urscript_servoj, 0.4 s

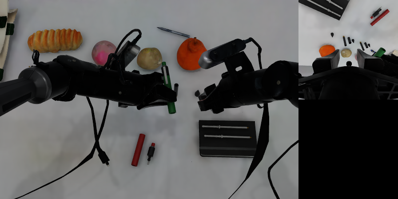R joints 20 96 -54 29 30 -27, 325 -109 188, 32 38 -87, -49 85 19, 39. L joints -26 113 -63 -82 43 37, 322 -14 187, 8 -82 -56, 3 56 -83, 15. Camera -1 6 841, 44 2 -90, 0 -100 -3
servoj([0.3556, 1.6831, -0.9492, 0.5086, 0.5279, -0.4651]) # right
rq_move(156) # right
servoj([-0.4462, 1.9677, -1.0999, -1.4293, 0.7558, 0.6436]) # left
rq_move(217) # left

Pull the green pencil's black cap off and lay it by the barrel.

servoj([0.3716, 1.5945, -0.9382, 0.6752, 0.4611, -0.2486]) # right
rq_move(153) # right
servoj([-0.4493, 2.0057, -1.1331, -1.4070, 0.7982, 0.9551]) # left
rq_move(255) # left
